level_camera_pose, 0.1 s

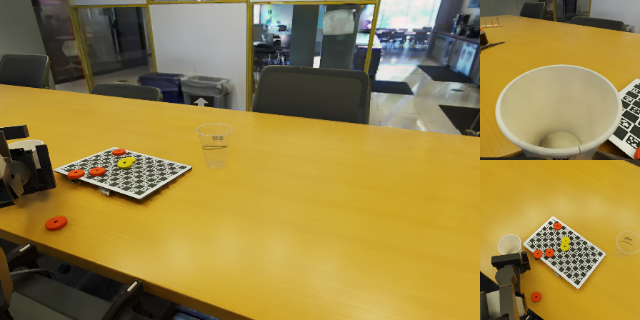R -502 358 597, -38 25 89, 92 0 39, 74. Camera 377, 0 45 89, 100 0 0
R374590399462525589592500539074

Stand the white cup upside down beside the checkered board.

R374590399462525589592500539063
